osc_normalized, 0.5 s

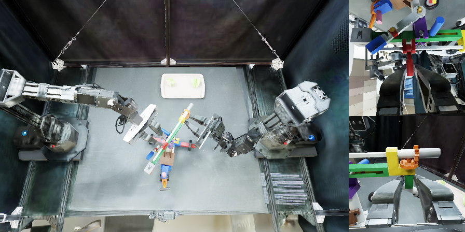R 32 -74 177, 56 83 7, 82 -56 8, 16. L -86 21 252, -36 -62 -70, 83 -56 7, 12. Camera -319 -5 974, 41 -2 -91, -2 -100 2

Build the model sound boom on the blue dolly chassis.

[0.001, -0.002, -0.001, -0.013, -0.009, 0.003, -0.01, 0.000, 0.000, 0.000, 0.000, 0.000, 0.000, 1.00]
